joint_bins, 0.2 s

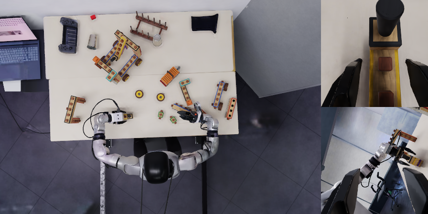R joints -21 -49 1 16 81 64 73, 249 -139 165, 26 94 24, 42 12 -90, 51. L joints -43 72 -46 27 -34 -15 -77, 265 195 49, 1 -70 -71, -100 -2 0, 50. Camera 240 -24 1505, 5 -1 -100, -9 -100 0

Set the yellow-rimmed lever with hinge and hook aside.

128 128 128 128 128 128 128 157 128 128 128 127 128 129 128 158
